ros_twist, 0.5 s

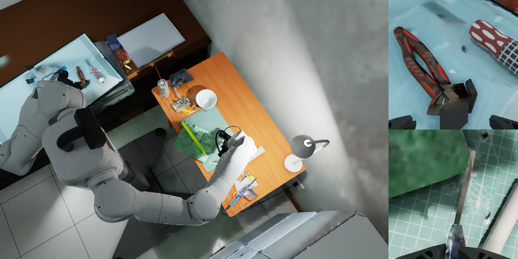R 494 -166 63, -1 29 -96, 98 20 5, 10. L 12 502 90, 39 46 -80, 77 -64 0, 46. Camera 193 -372 1393, 15 26 -95, 86 -51 0

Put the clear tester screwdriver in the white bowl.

right_twist: {linear: {x: 0.014, y: 0.078, z: 0.027}, angular: {x: 0.36, y: -0.05, z: -1.03}}
right_gripper: {position: 0.000}
left_twist: {linear: {x: 0.000, y: 0.000, z: 0.000}, angular: {x: 0.00, y: 0.00, z: 0.00}}
left_gripper: {position: 0.046}
